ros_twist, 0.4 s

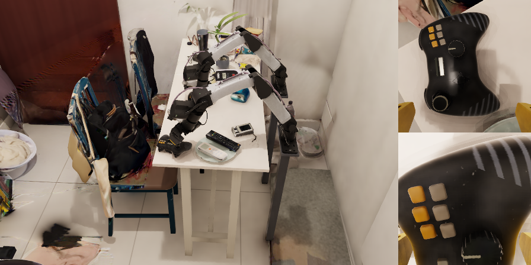R 432 -51 25, 11 -5 -99, -27 -96 2, 92. L 488 344 110, 39 -21 -89, -51 -86 -2, 90. Camera 316 1607 1203, 6 -76 -65, -100 -7 -1

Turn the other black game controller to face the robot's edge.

right_twist: {linear: {x: 0.000, y: 0.000, z: 0.000}, angular: {x: 0.00, y: 0.00, z: 0.00}}
right_gripper: {position: 0.093}
left_twist: {linear: {x: 0.036, y: -0.006, z: -0.004}, angular: {x: -0.01, y: 0.08, z: 0.04}}
left_gripper: {position: 0.090}
